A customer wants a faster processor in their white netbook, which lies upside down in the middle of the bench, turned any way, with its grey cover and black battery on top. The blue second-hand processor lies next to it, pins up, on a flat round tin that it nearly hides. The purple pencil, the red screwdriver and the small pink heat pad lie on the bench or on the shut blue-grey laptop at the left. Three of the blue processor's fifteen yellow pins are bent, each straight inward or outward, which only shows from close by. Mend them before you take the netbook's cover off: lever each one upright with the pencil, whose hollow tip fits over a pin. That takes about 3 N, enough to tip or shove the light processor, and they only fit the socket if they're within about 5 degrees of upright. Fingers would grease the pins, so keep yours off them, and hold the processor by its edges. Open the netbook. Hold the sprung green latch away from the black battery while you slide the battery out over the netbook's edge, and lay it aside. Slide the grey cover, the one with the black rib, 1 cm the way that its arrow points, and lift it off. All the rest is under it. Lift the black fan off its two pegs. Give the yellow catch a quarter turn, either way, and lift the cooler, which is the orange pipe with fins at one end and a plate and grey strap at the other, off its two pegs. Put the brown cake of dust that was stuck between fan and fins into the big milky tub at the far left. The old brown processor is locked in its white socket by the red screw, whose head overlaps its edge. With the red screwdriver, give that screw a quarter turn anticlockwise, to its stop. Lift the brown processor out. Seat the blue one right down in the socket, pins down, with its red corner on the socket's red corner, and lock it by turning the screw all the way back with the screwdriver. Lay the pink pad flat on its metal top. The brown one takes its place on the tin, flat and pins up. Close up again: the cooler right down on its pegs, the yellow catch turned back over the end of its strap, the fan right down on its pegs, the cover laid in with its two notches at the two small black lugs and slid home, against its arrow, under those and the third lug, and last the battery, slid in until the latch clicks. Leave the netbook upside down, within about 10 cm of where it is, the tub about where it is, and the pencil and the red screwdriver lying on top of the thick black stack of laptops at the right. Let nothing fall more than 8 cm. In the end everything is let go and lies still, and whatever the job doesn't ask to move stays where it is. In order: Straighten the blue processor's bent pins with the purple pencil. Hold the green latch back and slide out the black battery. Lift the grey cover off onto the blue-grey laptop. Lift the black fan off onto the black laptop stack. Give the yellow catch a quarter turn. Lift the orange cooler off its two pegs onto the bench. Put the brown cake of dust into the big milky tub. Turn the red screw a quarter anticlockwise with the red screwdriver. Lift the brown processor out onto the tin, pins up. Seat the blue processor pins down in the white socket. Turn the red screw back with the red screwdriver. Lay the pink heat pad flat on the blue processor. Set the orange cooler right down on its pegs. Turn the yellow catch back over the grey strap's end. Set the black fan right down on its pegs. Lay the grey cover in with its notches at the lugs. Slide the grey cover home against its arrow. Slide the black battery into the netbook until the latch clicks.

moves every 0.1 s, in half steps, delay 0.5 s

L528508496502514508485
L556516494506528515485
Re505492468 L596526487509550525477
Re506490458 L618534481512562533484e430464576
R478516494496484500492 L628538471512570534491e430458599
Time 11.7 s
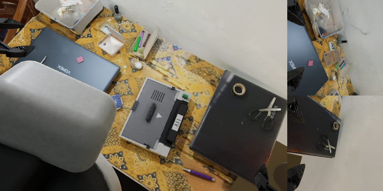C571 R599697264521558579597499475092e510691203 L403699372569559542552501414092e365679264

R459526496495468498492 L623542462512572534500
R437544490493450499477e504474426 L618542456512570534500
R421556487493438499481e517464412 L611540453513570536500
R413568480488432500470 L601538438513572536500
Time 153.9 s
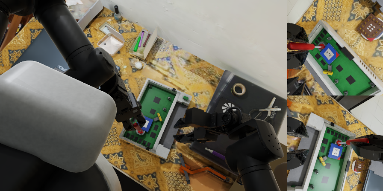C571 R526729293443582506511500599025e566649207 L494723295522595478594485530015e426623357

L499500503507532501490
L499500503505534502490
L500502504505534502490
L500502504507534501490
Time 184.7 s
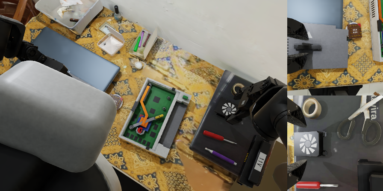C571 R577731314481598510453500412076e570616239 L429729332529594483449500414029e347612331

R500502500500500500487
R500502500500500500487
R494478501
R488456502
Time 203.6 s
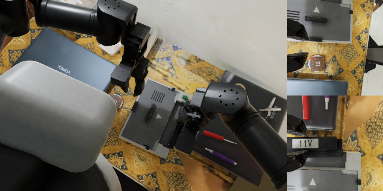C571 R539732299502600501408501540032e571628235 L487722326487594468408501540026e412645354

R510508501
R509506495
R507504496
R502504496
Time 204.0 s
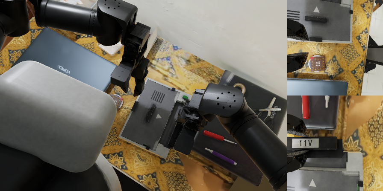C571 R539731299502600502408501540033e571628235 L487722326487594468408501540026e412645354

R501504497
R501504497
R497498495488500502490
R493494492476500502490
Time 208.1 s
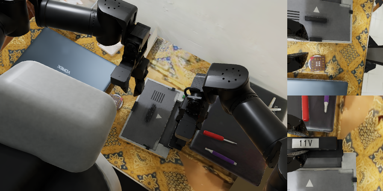C571 R539732298501599484409507540033e567628246 L487722326487594468408501540026e412645354

R489504504
R483502507e498512501
R482502505e497512499
R481504506
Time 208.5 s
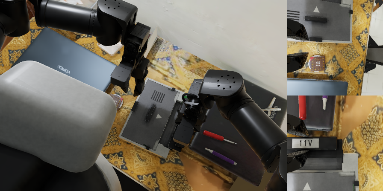C571 R538736297502599486408507540033e567629245 L487722326487594468408501540026e412645354

R481502506
R476502507
R473504509
R474502508
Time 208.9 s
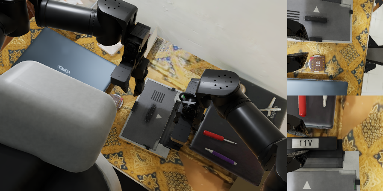C571 R536736299502599486409508540033e566631246 L487722326487594468408501540026e412645354

R474502508
R476502507
R477502508
R484502504
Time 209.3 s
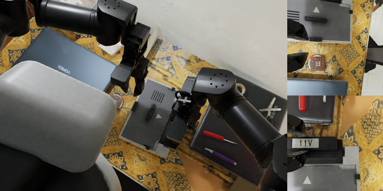C571 R533736300502599486409508540033e565632248 L487722326487594468408501540026e412645354

R489502501
R491502500
R491502500
R489502501
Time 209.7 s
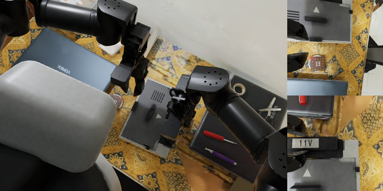C571 R530736302503599486409508540033e564632250 L487722326487594468408501540026e412645354

R489502501
R491502500
R491502500
R491502500
R491502500
R491502500
R491502500
R491502500
R494502501499500503516
R497500499500500500516
R497494499500500500513
R502486499500500500506
R504454500
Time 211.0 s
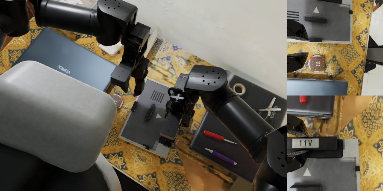C571 R530736302503599486409508540033e564632250 L487722326487594468408501540026e412645354

R504426502
R504426507
R504440507
R504468502
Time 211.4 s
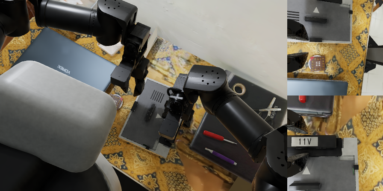C571 R529734301502599485409508540047e565630250 L487722326487594468408501540026e412645354

R504488502e502504495
R504498500e502510495
hold
hold
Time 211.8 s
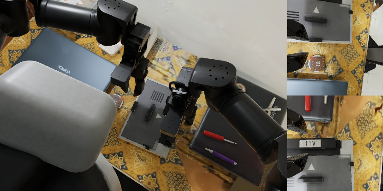C571 R529722301502599485409508540048e566627248 L487722326487594468408501540026e412645354

hold
hold
hold
hold
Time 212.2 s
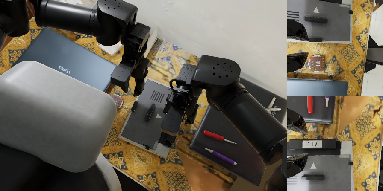C571 R529720302502599486408507540048e567626247 L487722326487594468408501540026e412645354

hold
hold
hold
hold
hold
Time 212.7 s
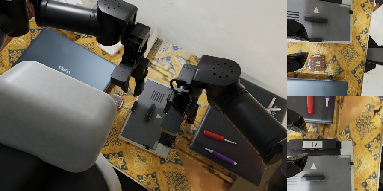C571 R529720302502599486409508540048e567626247 L487722326487594468408501540026e412645354

hold
hold
hold
hold
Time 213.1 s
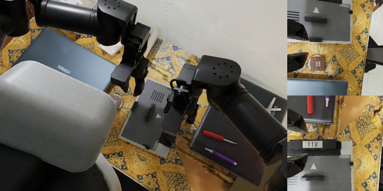C571 R529720302502599486409508540048e567626247 L487722326487594468408501540026e412645354

hold
hold
hold
hold
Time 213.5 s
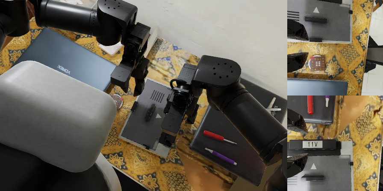C571 R529720302502599486409508540048e567626247 L487722326487594468408501540026e412645354

done
